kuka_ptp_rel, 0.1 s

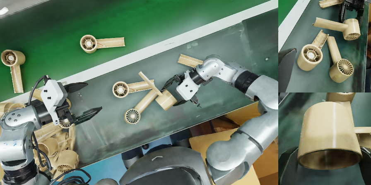R joints -57 -76 78 3 44 -36 64, 170 -103 67, -31 79 -53, 93 37 2, 58. L joints -60 81 -18 -6 -68 62 -68, 250 114 208, 4 -88 -48, -88 -26 40, 80. Camera 222 -10 699, -1 0 -100, -33 -94 0

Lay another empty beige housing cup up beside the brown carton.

R: PTP_REL {A1 -0.22, A2 -0.89, A3 0.05, A4 -0.64, A5 -0.24, A6 0.34, A7 0.05}
R: GRIP(36.7)
L: GRIP(80.1)
